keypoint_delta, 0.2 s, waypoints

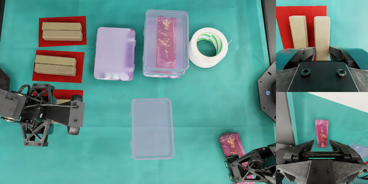R 300 623 -50, 0 100 0, -97 0 -25, 64. L -228 646 61, 0 100 -1, -4 -1 -100, 25. Camera 680, 3 98 21, 100 -3 0

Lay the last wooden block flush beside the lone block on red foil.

R500500500504500501495500499 L501509503501500511499500488
